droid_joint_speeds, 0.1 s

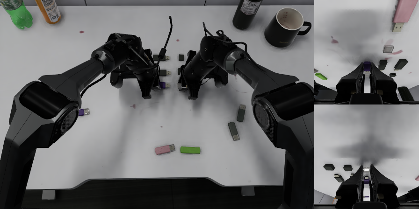R joints 22 130 -87 19 49 100, 395 -97 15, 0 28 -96, -100 2 0, 17. L joints -32 136 -103 -21 51 -109, 395 -13 21, 0 -35 -94, 100 -1 1, 18. Camera 0 -1 852, 37 -2 -93, 0 -100 2

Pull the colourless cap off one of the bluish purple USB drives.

[0.01, 0.00, 0.00, 0.00, 0.00, 0.01, 0.92, 0.00, -0.01, 0.01, 0.00, 0.00, 0.01, 0.94]
